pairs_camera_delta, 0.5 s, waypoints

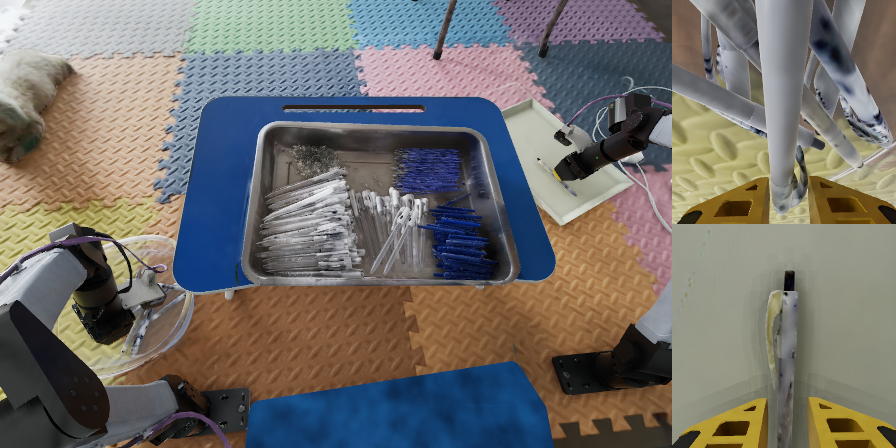R 597 -139 864, -20 21 96, 85 -44 28, 15. L -431 203 625, -29 66 69, 70 64 -32, 15. Camera 474, 5 -45 -89

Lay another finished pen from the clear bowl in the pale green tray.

R: position x=+13 y=-29 z=-90 rotation rx=+0.2 ry=+0.3 rz=+0.0 grip=-1 | L: position x=+15 y=-52 z=-78 rotation rx=+0.8 ry=-0.5 rz=+0.2 grip=-15
